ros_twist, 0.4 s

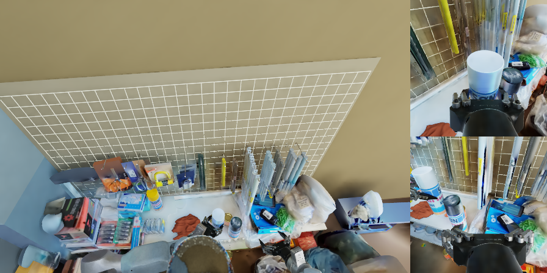R 306 -323 198, 79 23 -56, 29 -96 1, 104. L 408 -88 181, 62 -54 -57, -69 -72 -6, 64. Camera -55 -17 1283, 70 -3 -71, -8 -100 -3

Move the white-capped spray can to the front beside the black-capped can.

right_twist: {linear: {x: 0.000, y: 0.000, z: 0.000}, angular: {x: 0.00, y: 0.00, z: 0.00}}
right_gripper: {position: 0.104}
left_twist: {linear: {x: -0.027, y: -0.053, z: -0.078}, angular: {x: 0.01, y: 0.00, z: -0.15}}
left_gripper: {position: 0.024}
